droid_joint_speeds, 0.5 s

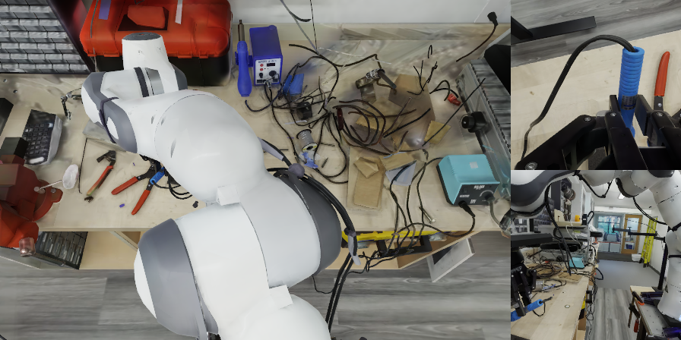R joints 1 33 25 -92 -1 105 38, 541 268 170, -36 8 -93, 23 97 -1, 21. Camera 151 28 936, 45 0 -89, 0 -100 0

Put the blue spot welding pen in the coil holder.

[0.01, 0.07, -0.01, 0.08, -0.02, -0.01, -0.01, 1.00]
